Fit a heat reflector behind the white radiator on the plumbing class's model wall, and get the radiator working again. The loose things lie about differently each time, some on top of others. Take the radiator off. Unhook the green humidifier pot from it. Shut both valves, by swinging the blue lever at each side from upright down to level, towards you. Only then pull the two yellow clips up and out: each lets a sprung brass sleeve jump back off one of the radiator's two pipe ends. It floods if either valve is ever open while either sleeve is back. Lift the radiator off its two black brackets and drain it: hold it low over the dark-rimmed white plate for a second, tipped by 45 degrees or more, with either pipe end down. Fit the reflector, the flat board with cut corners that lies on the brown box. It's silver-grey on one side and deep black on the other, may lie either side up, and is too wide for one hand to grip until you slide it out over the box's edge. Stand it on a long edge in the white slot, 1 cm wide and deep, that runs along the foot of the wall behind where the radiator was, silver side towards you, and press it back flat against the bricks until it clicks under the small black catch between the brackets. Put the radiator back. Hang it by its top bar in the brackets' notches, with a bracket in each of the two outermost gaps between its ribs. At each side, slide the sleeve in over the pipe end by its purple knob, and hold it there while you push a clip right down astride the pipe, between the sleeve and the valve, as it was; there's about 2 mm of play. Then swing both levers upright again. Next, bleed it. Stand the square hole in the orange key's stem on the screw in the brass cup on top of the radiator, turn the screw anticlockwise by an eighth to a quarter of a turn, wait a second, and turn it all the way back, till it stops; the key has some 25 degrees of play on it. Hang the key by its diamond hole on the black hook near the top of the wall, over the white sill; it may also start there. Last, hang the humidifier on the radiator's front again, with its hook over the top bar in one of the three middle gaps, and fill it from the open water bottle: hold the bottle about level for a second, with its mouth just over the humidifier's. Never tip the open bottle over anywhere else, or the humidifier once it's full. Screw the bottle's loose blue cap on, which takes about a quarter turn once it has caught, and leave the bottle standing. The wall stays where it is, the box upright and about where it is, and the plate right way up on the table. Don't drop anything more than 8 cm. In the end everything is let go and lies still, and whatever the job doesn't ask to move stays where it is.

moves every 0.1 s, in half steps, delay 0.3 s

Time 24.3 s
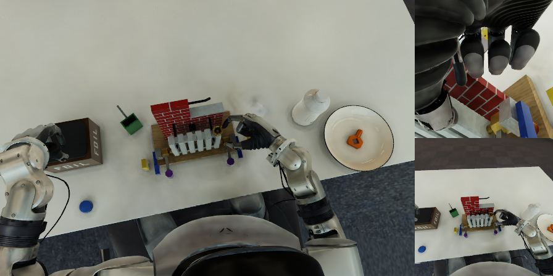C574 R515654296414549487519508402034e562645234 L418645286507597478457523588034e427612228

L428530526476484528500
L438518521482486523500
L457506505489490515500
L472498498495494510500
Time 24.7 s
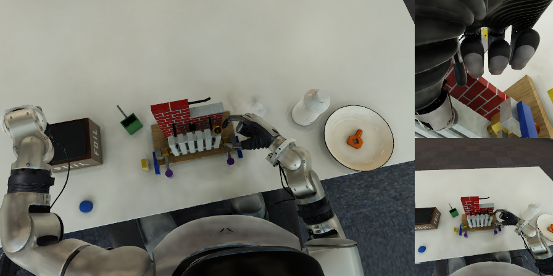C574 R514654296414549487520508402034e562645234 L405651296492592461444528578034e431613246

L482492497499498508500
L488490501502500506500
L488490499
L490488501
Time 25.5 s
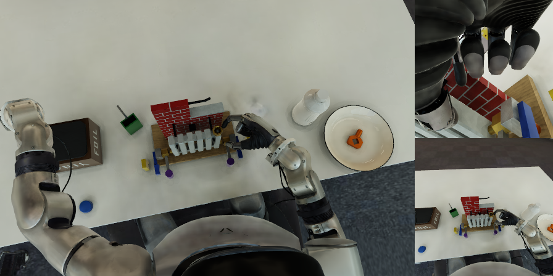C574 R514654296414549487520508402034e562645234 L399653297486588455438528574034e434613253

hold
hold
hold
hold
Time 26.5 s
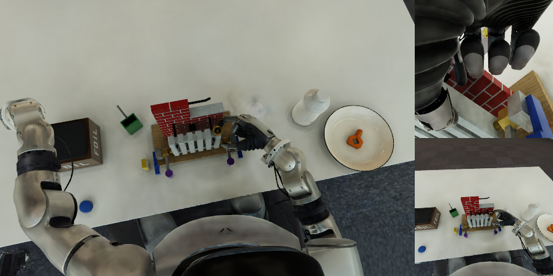C574 R511655295414548487520508402034e561646234 L399655298486589456438527574034e434613253

R498504500498500500492 L554498480
R500504500498500500492 L548498482
R500504498498500500492 L529498490
R500504498 L514500495
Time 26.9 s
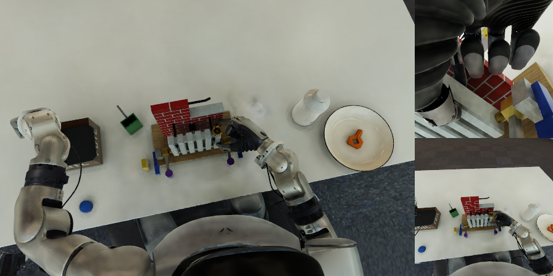C574 R508657295414549487520508402023e559646235 L406656293485588455438527574034e432616247

R500492498 L505486490510500499500
R500480498 L503472482520502500500
R500470500 L512476469542508499500
R500462502 L525486464560512497500
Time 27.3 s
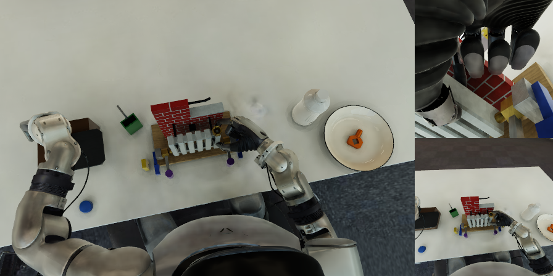C574 R508657295414549487520508402023e559646235 L411655291485589456438526574034e431617243

R500470502 L533488461575512494500
R500480502 L533476466585510495500
R500488502 L531474462589508493500
R502490502 L529472458589506493500
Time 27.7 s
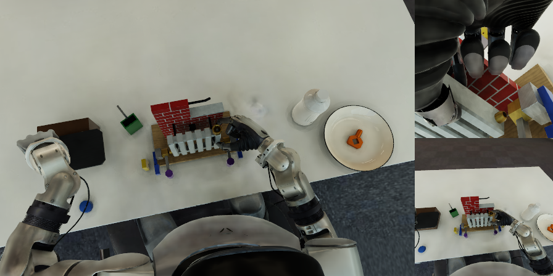C574 R508654295414550485520505402023e559646235 L412656283483596477442509581034e430618228

R502490502 L530472450589504489500
R500490502 L532474446589504485500
R500492502 L535480443586500475500
R500494502 L537488437583496464500
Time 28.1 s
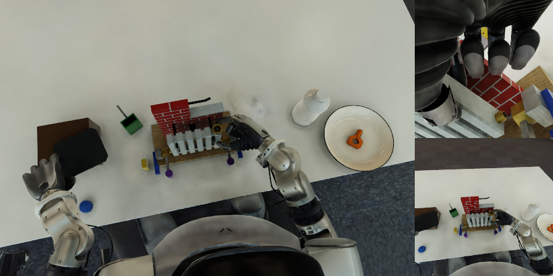C574 R508653295414550486519505402023e559646235 L418656274489596526444472578034e439625204

R500496502 L542496427579488446496
L545502419576482432500
L543504419567476417500
L542508421557474408500
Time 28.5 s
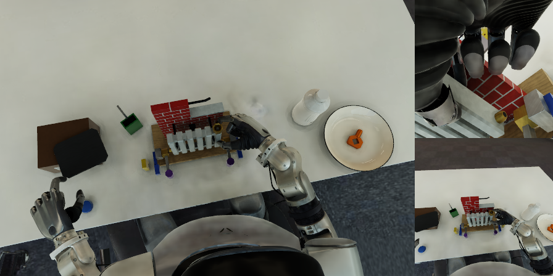C574 R508652295414550486520507402023e559646235 L424655265501571570436447555034e456627189

L536508429548470401500
L533512436542468399500
L528514448538466397500
L526516456534464394500
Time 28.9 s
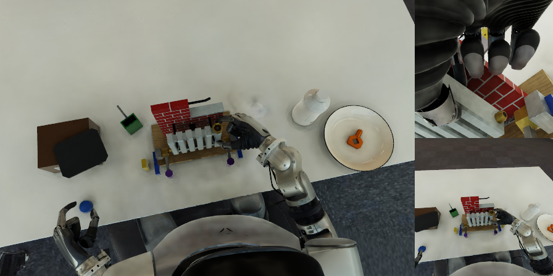C574 R508652295414550486520507402023e559646235 L433656253516534593409469528034e467626185

L522514472533462392500
L521516484529460392500
L520516506529458392500
L518516522527456392500
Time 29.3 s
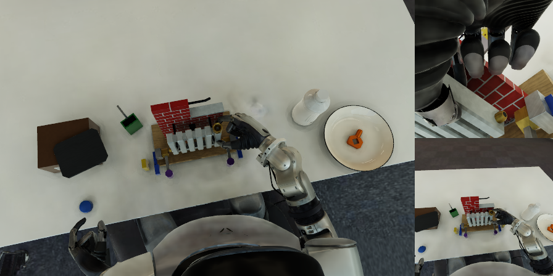C574 R508652295414549486520507402023e559646235 L437658247509503600403523508034e472623183

L512514551524452394500
L510510575522452393500
L505506595518458405500
L500506598511462415500
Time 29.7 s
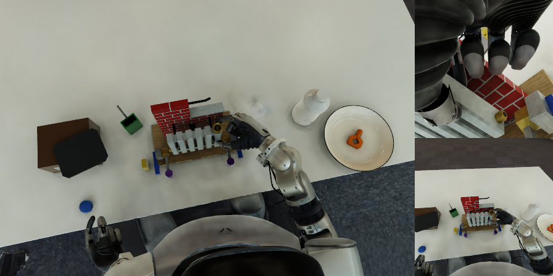C574 R508652295414549486520507402023e559646235 L439659251481487597434575497034e472623183

L499506586505470432500
L499510568500474446500
L498514546495482461500
L499516532494488471500
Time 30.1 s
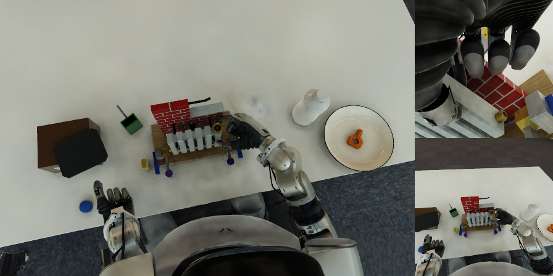C574 R508652295414549486520507402023e559646235 L438657271453492588480598499034e468637196

L503516510495494482500
L508514499497496488500
L511512493497500492500
L510508495498500494500
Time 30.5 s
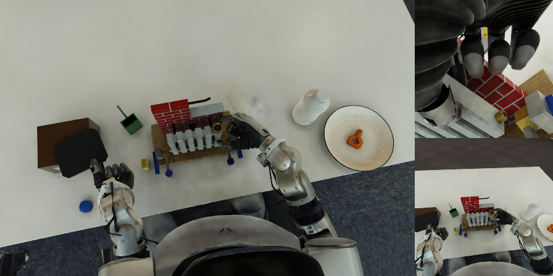C574 R508652295414549486520507402023e559646235 L436657282443501582500600498034e466645211

L510508495
L510506495
L510504497
L508502499
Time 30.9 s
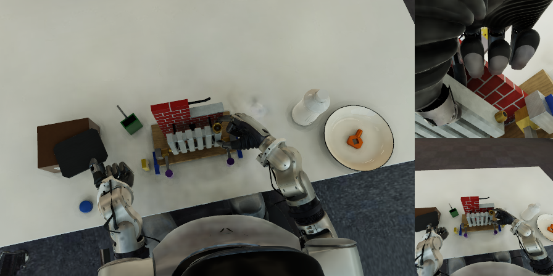C574 R508652295414549486520507402023e559646235 L435658282442503581502600497034e466645212

L506502498
hold
hold
hold
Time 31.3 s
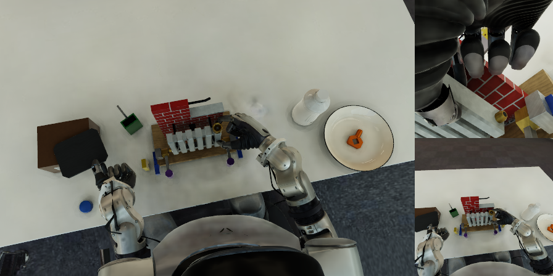C574 R508652295414549486520507402023e559646235 L436659281442505581504600497034e466645212

hold
R504500478 L474500496502498500500
R507498456 L450500494502494500500
R511484441502498504490 L442502495500492500487
R513472439506498506490 L450502500500494500487
R521434443513492535490 L468502501500496500495
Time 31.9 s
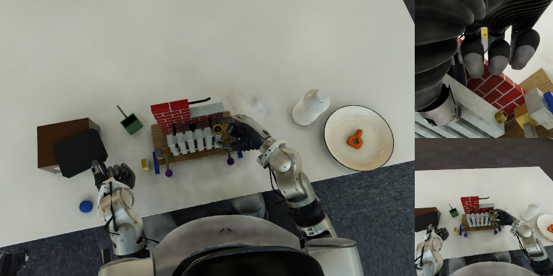C574 R509652293414549486519507402023e559646233 L435658281442504581504600498034e465645211

R526400448521486564490 L482502501e505504508
R557390458525490566490 L492500501500498500481e513506507
R587400463522496552490 L492498499500498502481
R618444475511506515490 L490498497
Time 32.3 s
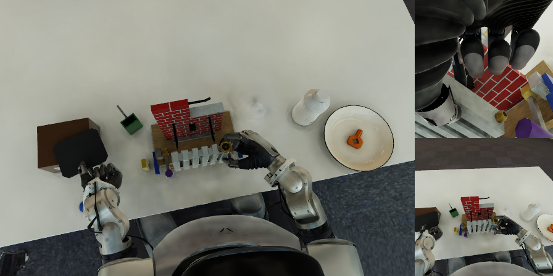C574 R512645283409538485521512403023e562644223 L428659281439504580505600498022e461644212

R634476485505514490490 L492498497
R641508497497522468490 L494498500
R642522503495524457490
R644532509492526453490 L500478500499502514498
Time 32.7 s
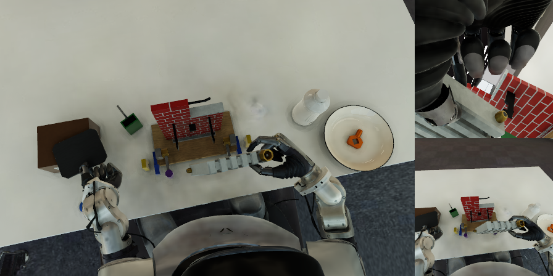C574 R527632277402518488517527405023e567639215 L427659281439504579505600499006e463645213

R645536514492526455490 L502460498498504526498e510502499
R649534516489528459490 L506448496493512560498e515498485
R651530518489530461490 L506448494487516587498
R653520522487532461490 L508448497480522605498
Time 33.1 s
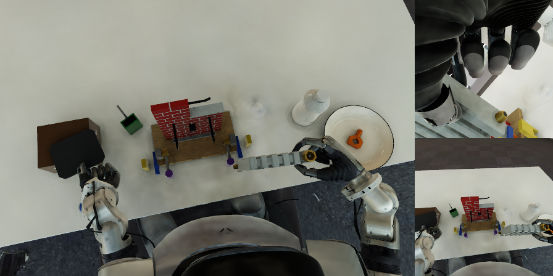C574 R551636277409541499511521403023e575632212 L427657281439502579500600498006e463645212

R653510524487532461490 L510448503475522608498
R652500528483536457490 L508454505467522608498
R650496532480540452490 L508460505465520608498
R620488534479532434490 L508466505461518607498
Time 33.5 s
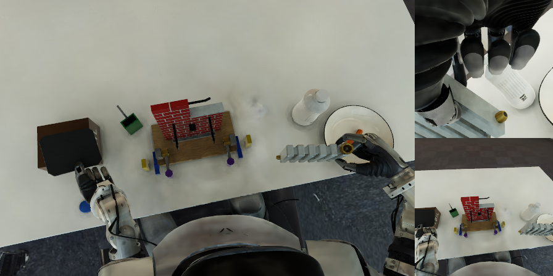C574 R578640282423564509499513401023e582626218 L427648279455479587444582490006e464643208

R593482537480520418490 L508470505462516605498
R556482532482510418490 L506476504462514605498
R534482529486506425490 L506484504462514605498
R516488521488506443490 L506492504462516605498
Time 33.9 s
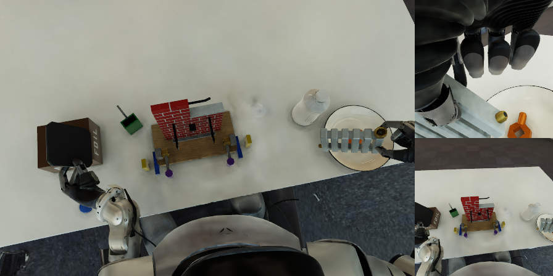C574 R596639287448585511487506401023e587619224 L428642280477478595408536486006e460641205

R515486517492506453490 L506498504461516607498
R515490509496506474490 L502508502464516605498
R516490503499506486490 L500514502464516605498e466478503
R516490501501506492490 L494522502466518604498e465478507
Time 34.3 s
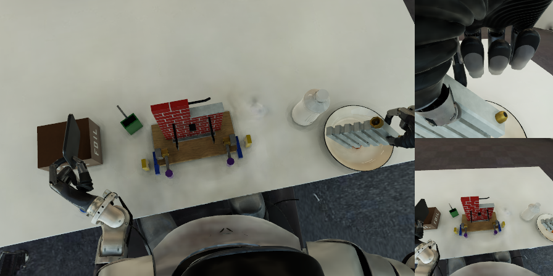C574 R599637292486599504489502401023e589614226 L428640281498494600405471496006e453638204

R516490501500506494490 L490524501468518602498
R516490499500506494490 L486524503471518590498
R516490499500506496490 L484524501474514576498
R514490501502504496490 L482518501479510557498
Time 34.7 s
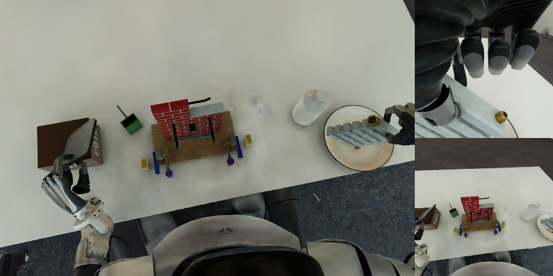C574 R599637293492600502489501401023e589613226 L428644282507519598442421519006e446633205

R510492501 L482514501485506543498
R504496500 L486506499492502523498
L490500499497500512498
L492496497
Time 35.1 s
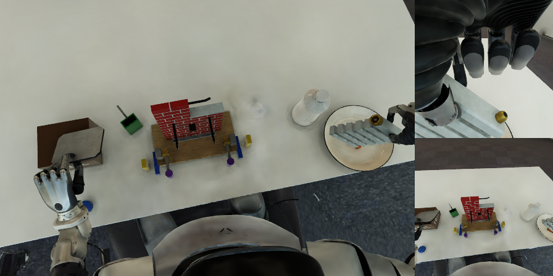C574 R601636293494600503487502401023e589613226 L426648283505537593482409537006e440629208

L490494497
L490494497
L490494497
L492496499
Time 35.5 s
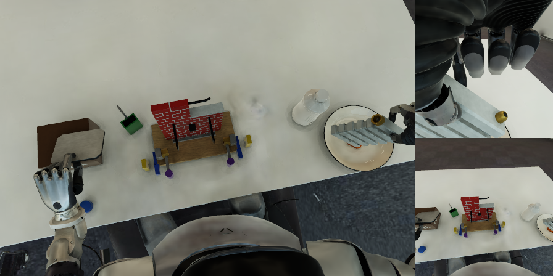C574 R601636293495600503487502401023e589612226 L426649283503540592489409540006e439629208

L494496500
L496498500
hold
hold
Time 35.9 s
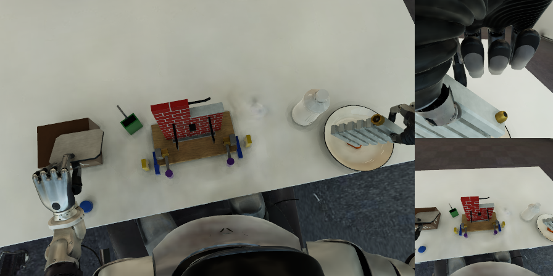C574 R601636293495600503487502401023e589612226 L425648283503540592490409540006e439628208

hold
L496506500502498498498
L492512499504498498498
L492518499504498498498
L496524498502498498498
L502518498
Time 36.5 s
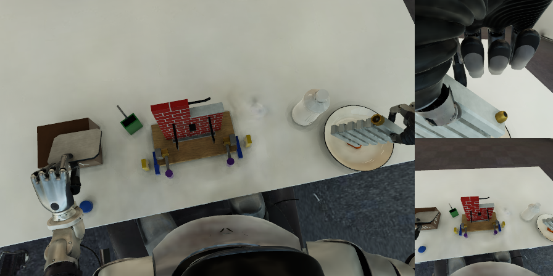C574 R601636293495600503487502401023e589612226 L424648283502538592490408538006e439629209

L504512498
L506512498500502500518
L506516496500502500518
L506518494498502500528
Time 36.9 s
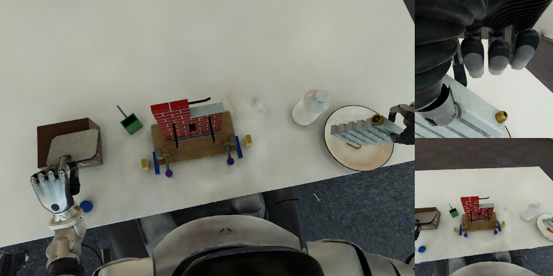C574 R601636293495600503487502401023e589612226 L423650283500536593488407536006e439630211

L509520493496502500523
L508520495498502500531
L508522495498502500523
L510518479498502500511e515510487
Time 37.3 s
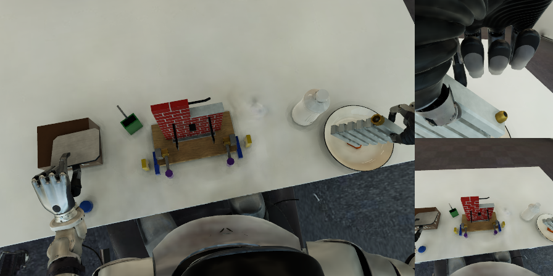C574 R601636293495600503487502401023e589612226 L423652282500536593489407535033e440631211

L513512463e518504471
L530504456475506514496
L545498461454514526500
L558498477437524541494
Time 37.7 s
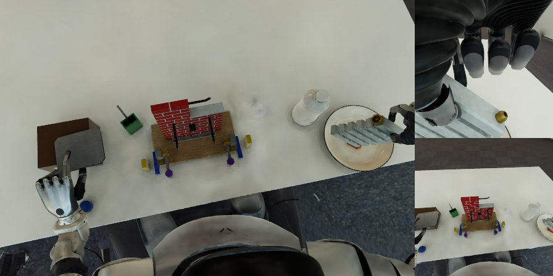C574 R601636293495600503487502401023e589612226 L423655279500536593489407536055e440631210

L561498489430532549495
L561502495425538554492
L557504494427540556494
L552506498431540561492
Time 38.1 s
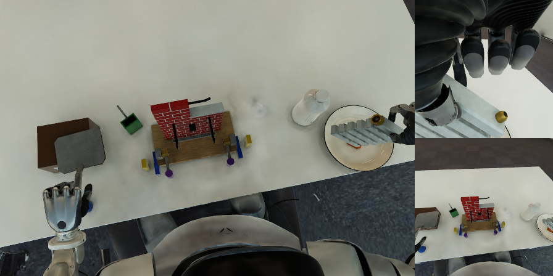C574 R601636293495600503487502401023e589612226 L430656271500563578508423563052e440622199

L548508500433538563494
L542506503440536568492
L534506503446534570495
L524506502457528565500
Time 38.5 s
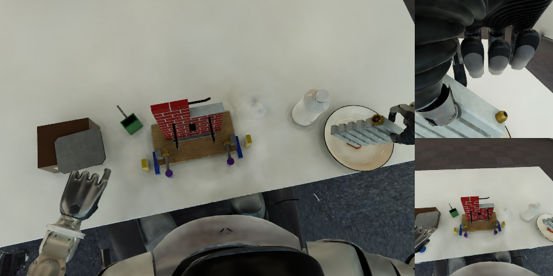C574 R601636293495600503487502401023e589612226 L440657270487590542548468582040e433607200

L516510497463522559500
L507514492468518554500e488510555
L501516488468520552500
L497520486463524557500
